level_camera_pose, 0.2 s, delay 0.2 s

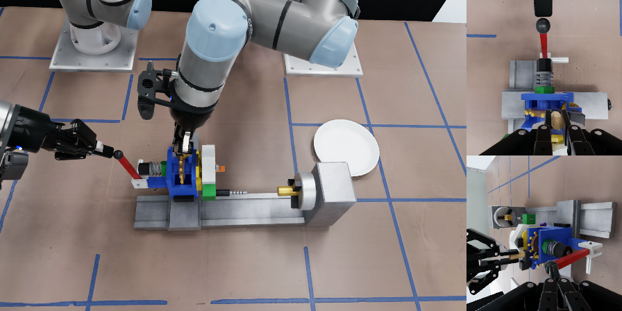R -222 585 331, 82 58 4, -58 82 -3, 0. L -82 587 354, -26 97 -2, -5 1 100, 14. Camera 792, 5 87 49, 100 -5 0
R444646333582558504442582497000 L480647339474597498495501600014

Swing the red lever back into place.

L478647339474597498495500600000
